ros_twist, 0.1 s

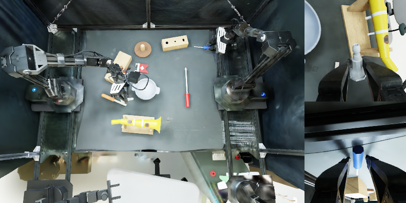R 292 -361 13, 4 42 -90, -99 10 1, 24. L -52 111 127, -59 -32 -74, -80 21 56, 16. Camera -266 -8 1058, 21 -1 -98, -1 -100 1

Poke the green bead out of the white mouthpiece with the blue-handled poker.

right_twist: {linear: {x: -0.006, y: 0.002, z: -0.013}, angular: {x: 0.00, y: 0.00, z: 0.00}}
right_gripper: {position: 0.000}
left_twist: {linear: {x: 0.054, y: -0.073, z: -0.008}, angular: {x: -0.35, y: -0.06, z: -0.01}}
left_gripper: {position: 0.000}
